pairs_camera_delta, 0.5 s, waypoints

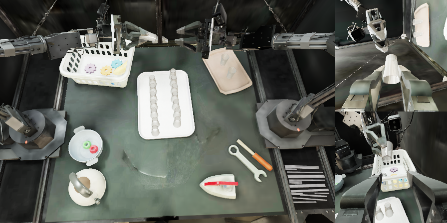R 38 -252 745, -99 -13 9, 15 -86 49, 45. L -77 -250 743, 95 -17 27, -21 32 93, 32. Camera 842, 0 -41 -91

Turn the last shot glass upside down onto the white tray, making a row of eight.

R: position x=-29 y=+4 z=+11 rotation rx=+4.8 ry=-8.0 rz=+2.8 grip=+1 | L: position x=+18 y=-1 z=+11 rotation rx=-4.3 ry=+5.9 rz=-8.9 grip=-6
